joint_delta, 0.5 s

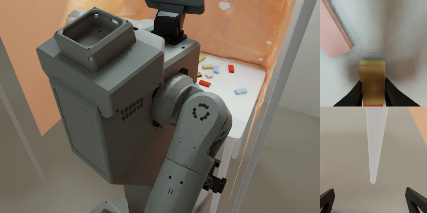R joints 54 -9 7 121 0 -15 -2, 239 -165 -192, 78 14 -61, 18 -98 0, 89. L joints 74 68 -91 -104 -19 -37 73, 527 333 27, -1 -1 -100, -26 97 -1, 27. Torso joints -442. Base. Head 22 52. Camera -485 -474 912, 56 49 -67, 66 -76 0

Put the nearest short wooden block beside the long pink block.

R500500500500500500500499 L495495499509491498491511
